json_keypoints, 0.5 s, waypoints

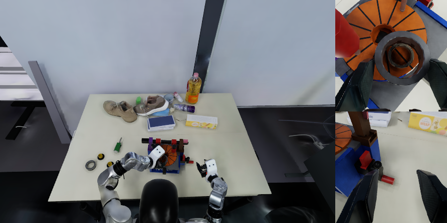R 323 -195 125, 84 40 -36, 43 -90 -2, 42. L 321 16 123, 49 -50 -71, -71 -70 1, 56. Camera -84 -17 987, 66 2 -75, 7 -100 3
{"right": {"points": [221.8, -243.5, 168.4, 309.7, -167.0, 125.9, 336.1, -223.3, 124.9]}, "left": {"points": [261.7, 76.8, 208.8, 293.6, -10.2, 123.7, 347.4, 43.0, 123.1]}}

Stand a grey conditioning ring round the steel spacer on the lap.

{"right": {"points": [222.0, -243.7, 168.5, 309.8, -166.9, 126.2, 336.5, -223.9, 125.0]}, "left": {"points": [264.0, 70.4, 206.1, 310.4, -2.3, 120.9, 334.8, 21.6, 120.6]}}
